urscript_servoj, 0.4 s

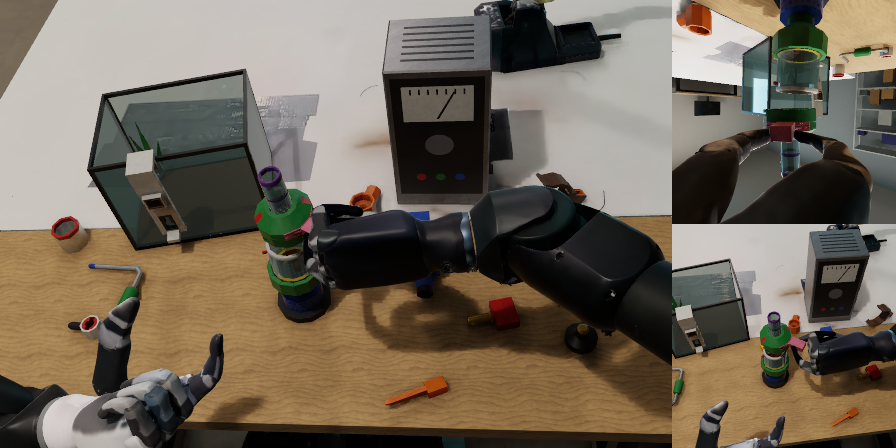R joints -57 -39 64 8 -115 0 -52, 438 -2 161, 56 74 -38, -80 59 -3, 17, tips -19 79 180, -21 124 188, -26 87 129, -44 91 126, -64 96 121. L joints -47 51 -99 -25 -152 19 -44, 270 75 239, 60 -26 76, -21 -96 -16, 69, tips 9 82 159, 8 174 162, 19 114 109, 37 109 105, 54 114 103. Camera 12 -189 710, 60 23 -76, 19 -97 -14
servoj([-0.9990, -0.6744, 1.1207, 0.1370, -1.9990, -0.0057, -0.9002]) # right
rq_move(203) # right
set_thumb([-0.019, 0.079, 0.180]) # right
set_index([-0.021, 0.124, 0.188]) # right
set_middle([-0.026, 0.087, 0.129]) # right
set_ring([-0.044, 0.091, 0.126]) # right
set_little([-0.064, 0.096, 0.121]) # right
servoj([-0.8186, 0.8846, -1.7215, -0.4406, -2.6455, 0.3279, -0.7628]) # left
rq_move(32) # left
set_thumb([0.009, 0.082, 0.159]) # left
set_index([0.008, 0.174, 0.162]) # left
set_middle([0.019, 0.114, 0.109]) # left
set_ring([0.037, 0.109, 0.105]) # left
set_little([0.054, 0.114, 0.103]) # left

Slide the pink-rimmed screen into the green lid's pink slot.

servoj([-0.9920, -0.6567, 1.1717, 0.1804, -1.9949, 0.0556, -0.9145]) # right
rq_move(255) # right
set_index([-0.021, 0.123, 0.188]) # right
rq_move(17) # left
set_thumb([0.009, 0.083, 0.159]) # left
set_ring([0.036, 0.109, 0.105]) # left
